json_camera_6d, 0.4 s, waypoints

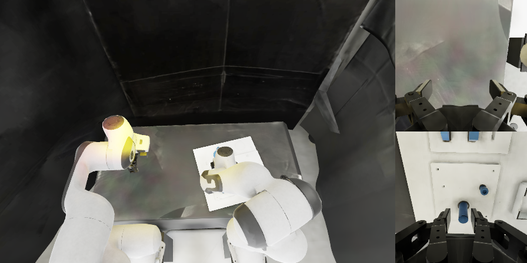R 138 308 1167, 6 68 73, 96 -23 14, 32. L -278 137 991, 0 51 86, 3 86 -51, 85. Camera 1222, -2 -52 -85
{"right": {"position": [0.138, 0.308, 1.167], "rotation": [-0.262, -0.696, 0.669, 0.963, -0.230, 0.138], "gripper": 0.032}, "left": {"position": [-0.278, 0.137, 0.991], "rotation": [1.000, -0.024, 0.012, 0.026, 0.858, -0.513], "gripper": 0.085}}

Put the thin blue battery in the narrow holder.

{"right": {"position": [0.161, 0.286, 1.133], "rotation": [-0.249, -0.725, 0.642, 0.967, -0.224, 0.122], "gripper": 0.033}, "left": {"position": [-0.278, 0.137, 0.991], "rotation": [1.000, -0.023, 0.012, 0.026, 0.858, -0.514], "gripper": 0.085}}
